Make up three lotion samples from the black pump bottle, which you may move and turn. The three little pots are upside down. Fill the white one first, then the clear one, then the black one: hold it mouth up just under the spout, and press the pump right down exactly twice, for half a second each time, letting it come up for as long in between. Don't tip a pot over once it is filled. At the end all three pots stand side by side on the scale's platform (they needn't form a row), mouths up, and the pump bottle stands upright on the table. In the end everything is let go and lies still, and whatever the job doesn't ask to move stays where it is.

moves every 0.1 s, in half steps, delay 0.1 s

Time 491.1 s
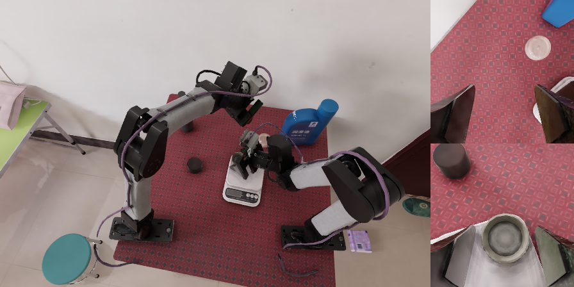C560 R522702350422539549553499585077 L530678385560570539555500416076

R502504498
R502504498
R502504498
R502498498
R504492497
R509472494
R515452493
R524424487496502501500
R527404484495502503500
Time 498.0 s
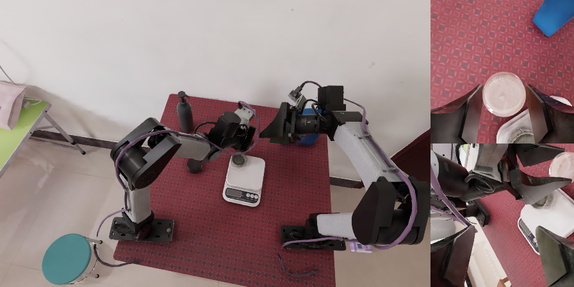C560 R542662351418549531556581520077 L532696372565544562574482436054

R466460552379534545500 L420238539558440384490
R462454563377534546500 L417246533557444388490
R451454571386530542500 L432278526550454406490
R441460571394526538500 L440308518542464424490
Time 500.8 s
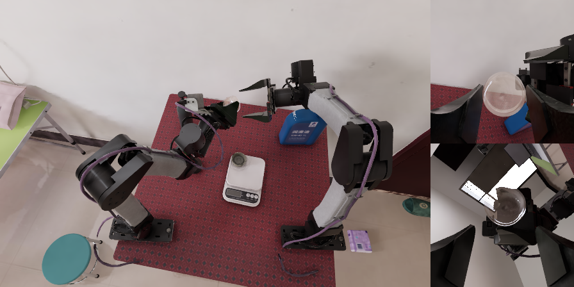C560 R524652374408537512518568429077 L514651378539475589570445455054

R445524520504506497500 L502506502
R448522525505508497500 L502506500
R469512529507510496500 L502506502
R488504529509512496500 L500506502
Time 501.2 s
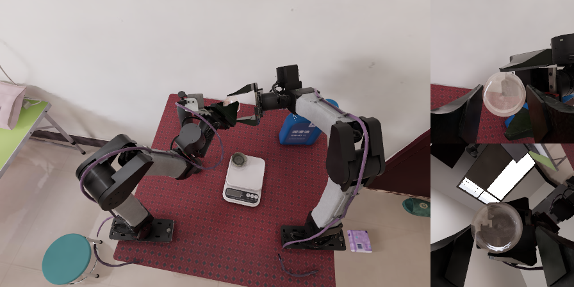C560 R515656373408537509520567428077 L514651378539476589570445455054

R499500527509512496500 L500504502
R503500524509510496500
R504500520507508496500
R504500518507508496500
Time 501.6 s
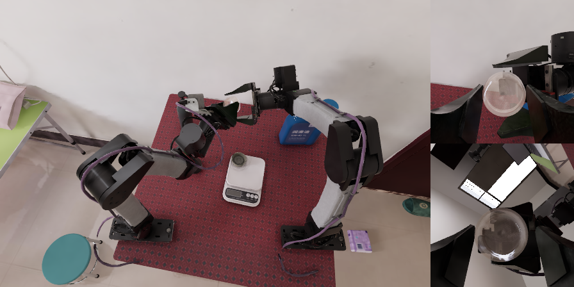C560 R513656374408537511519567428077 L514652378539476589570445455054

R503500516507506496462
R502498512506504499462
R504498507504502499476
R503498504502502500485
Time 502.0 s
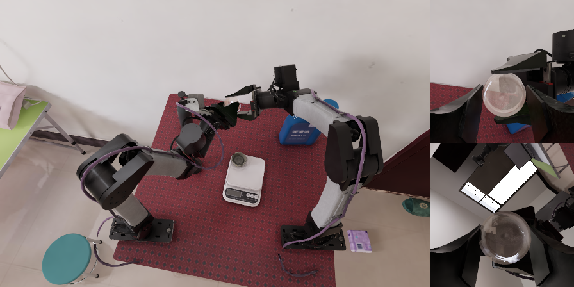C560 R513656376408538513518568429055 L515652378539476589571445455054

R503498504502502500485
R503498504502502500485
R501498504 L500500500500500500519
L500500500500500500519
L500500500500500500515
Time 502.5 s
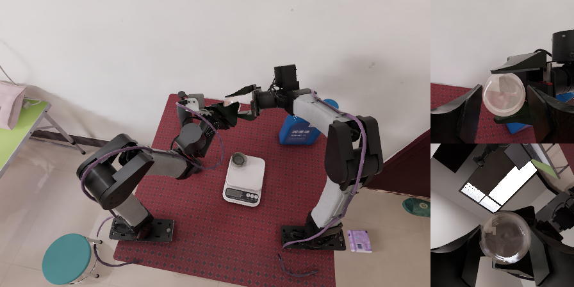C560 R513657376409538514518569430055 L515652378539476589571446455064

R502496498
R501496496
R499496494
R504498497 L493498493
R506502501 L487494488
R507506505508494498490 L473490489497502507500
R506512511517490494490 L457486490497502515500
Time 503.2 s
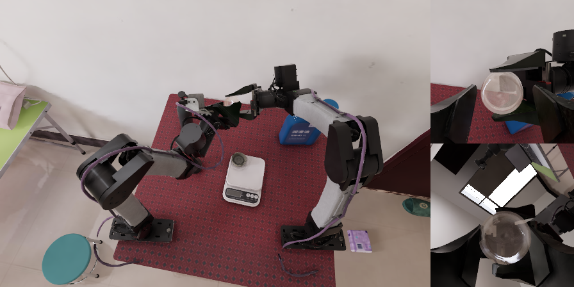C560 R514657377409539515518570430055 L514652379539476589571446455072

R497518517540482488490 L440494508496506538460
R488520521561476479490 L440516525492512559460
R473522520584468470490 L436544548484520581460
R463526520601464463490 L439550562479528594468
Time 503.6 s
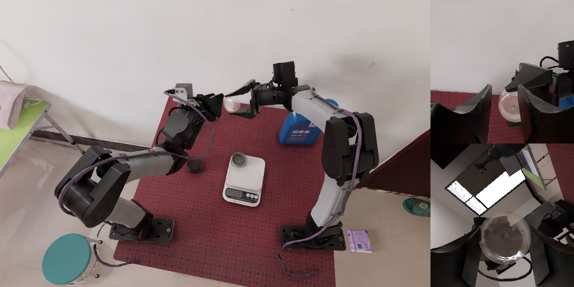C560 R513659381411541518528582450055 L500647385539483590581460457026

R450530514610460459490 L428544548476538593475
R447536511613458456490 L419542523473546589494
R450540516615460454490 L417546495471552575500
R454538526617462455490 L423542475468554564500
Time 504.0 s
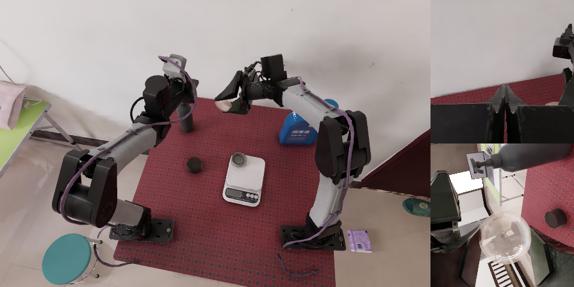C560 R506662381414545523546589498055 L485647398548506588588489453000

R455536532621462455490 L450542463471550547500
R453528540626462456490 L472546461474544534500
R450522543628462457490 L499560465475534519500
R450520545628462459490 L513562473480526510500
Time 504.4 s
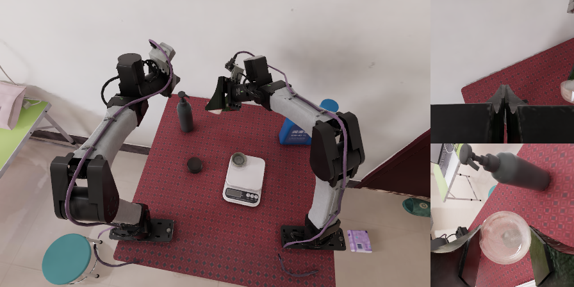C560 R498667382418548531557565551055 L473647398557525578580505440000

R450520543615466462490 L514546479485518505500
R448516543603472466490 L511528483490512502500
R448506545581480475490 L509518486492508500500
R449504541560486482490 L508516488492508500500
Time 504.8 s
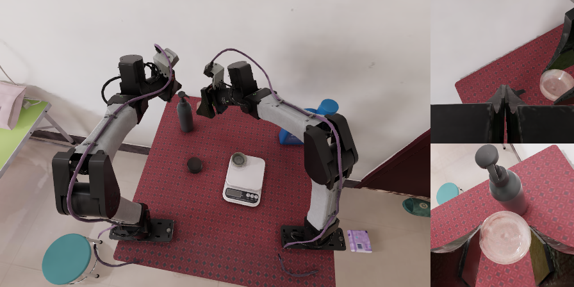C560 R490670384419544538551521583055 L474652396561531573576505435000

R459500537538494488490 L508514488491506498500
R465486536529498494490 L508514488493506497500
R474472530524500499490 L506510491494504499500
R481470524521500502490 L505508493
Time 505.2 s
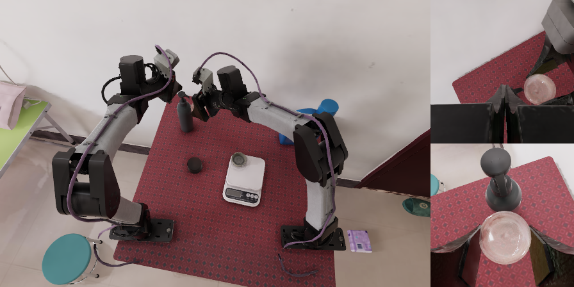C560 R485674387420544541548506588055 L475653395563532571574503433000

R484474522516500501490 L501508496
R484476520515498501490
R483476518515498501490
R485480515515498501490
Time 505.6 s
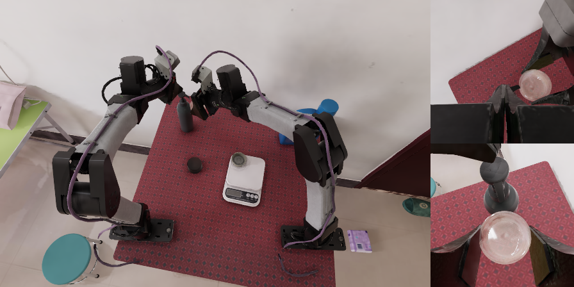C560 R485673388420543542548504588055 L475654394563533570574502432000

R488488511510498500490
R491492508508500500490
R493494507
R499494504
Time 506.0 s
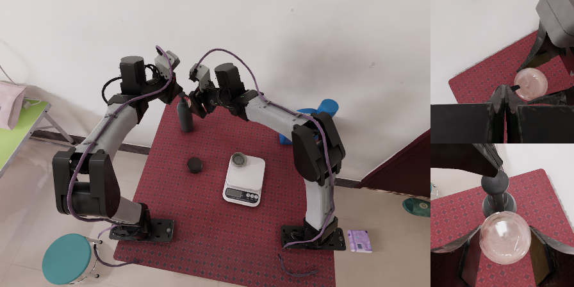C560 R483671389419541543547500588055 L475654394563533570574502432000

R498496502
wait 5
R494504499
R490508500 L500500502
R490508500
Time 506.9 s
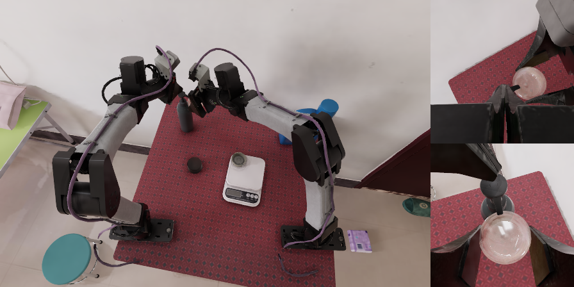C560 R482671390419540544547499588055 L475654394563533570574502432000

R494508499 L498502502
hold
L498504502
L498504502
